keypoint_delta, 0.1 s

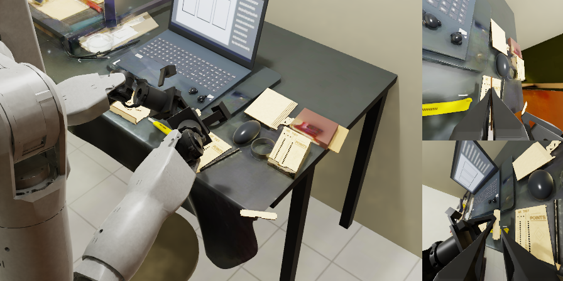R -51 900 1042, 6 39 92, 53 77 -36, 28. L -64 940 1114, 79 58 17, 59 -66 -48, 2. Camera 1025, 0 68 73, 100 1 0

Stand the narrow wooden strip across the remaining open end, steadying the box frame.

R545510467459504493466492509 L482490515471531523473518521
